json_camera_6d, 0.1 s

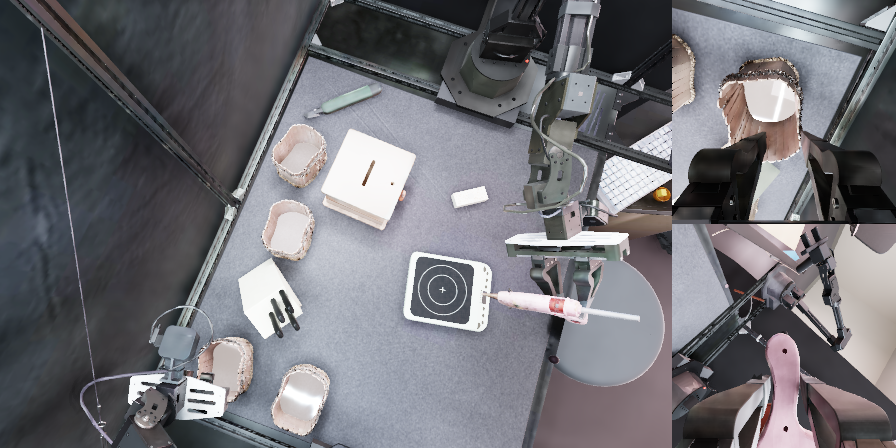R 336 124 595, 21 97 13, 61 -3 -79, 22. L -245 274 751, 6 2 100, -99 -10 6, 32. Camera 914, 0 -21 -98
{"right": {"position": [0.336, 0.124, 0.595], "rotation": [0.764, -0.248, 0.595, 0.609, -0.025, -0.793], "gripper": 0.022}, "left": {"position": [-0.245, 0.274, 0.751], "rotation": [-0.103, 0.995, -0.010, -0.993, -0.102, 0.058], "gripper": 0.032}}

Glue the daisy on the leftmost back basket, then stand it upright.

{"right": {"position": [0.336, 0.124, 0.595], "rotation": [0.764, -0.248, 0.595, 0.609, -0.025, -0.793], "gripper": 0.000}, "left": {"position": [-0.256, 0.267, 0.749], "rotation": [-0.100, 0.995, -0.019, -0.995, -0.099, 0.029], "gripper": 0.033}}
